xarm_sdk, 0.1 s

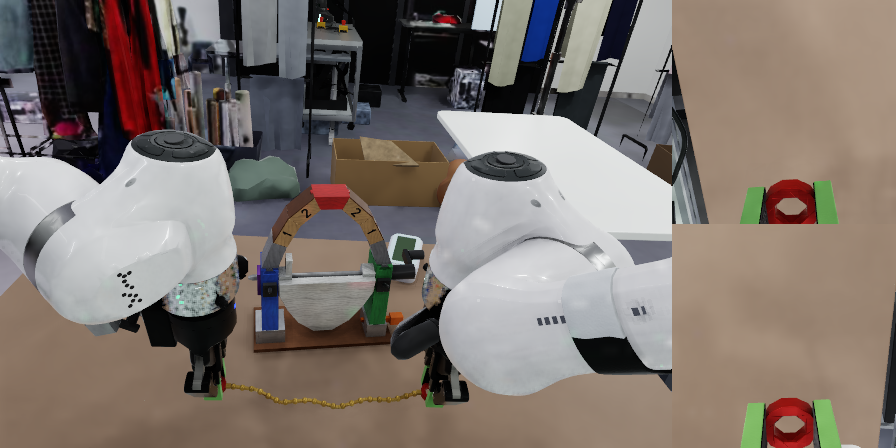R 323 -145 104, 15 0 -99, -99 -2 -15, 26. L 322 142 104, 15 -1 -99, 99 3 15, 27. Camera -115 16 593, 87 -3 -49, -1 -100 6
right.set_servo_cartesian([323.4, -144.8, 104.5, -171.3, -0.4, -89.2])
right.set_gripper_position(256)
left.set_servo_cartesian([322.2, 142.1, 104.2, 171.4, 0.7, 91.8])
left.set_gripper_position(259)

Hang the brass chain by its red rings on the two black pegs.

right.set_servo_cartesian([342.9, -148.4, 142.4, -163.3, -0.5, -87.6])
right.set_gripper_position(0)
left.set_servo_cartesian([330.7, 141.3, 141.6, 163.4, 0.4, 93.2])
left.set_gripper_position(0)
